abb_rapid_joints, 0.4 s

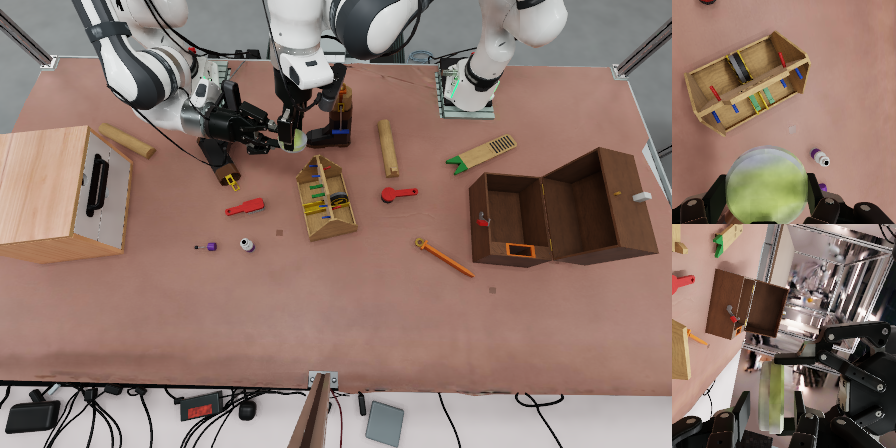R joints -6 -7 34 -148 124 113 106, 416 -105 339, 21 98 -4, -25 9 96, 41. L joints -53 21 -4 -86 12 121 -140, 422 -76 345, 26 -12 -96, 94 -20 28, 67. Camera 836 32 936, -32 -1 -95, -2 100 0
T_ROB_R: MoveAbsJ [-5.9,-6.7,33.6,-148.1,123.9,112.9,106.4], vmax, fine, tool0;
T_ROB_R: g_MoveTo 41.2;
T_ROB_L: MoveAbsJ [-53.4,21.3,-4.4,-86.2,11.7,121.0,-140.3], vmax, fine, tool0;
T_ROB_L: g_MoveTo 67.4;

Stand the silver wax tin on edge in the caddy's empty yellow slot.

T_ROB_R: MoveAbsJ [-6.0,-6.5,33.8,-148.0,124.3,112.9,106.2], vmax, fine, tool0;
T_ROB_R: g_MoveTo 37.6;
T_ROB_L: g_MoveTo 26.9;
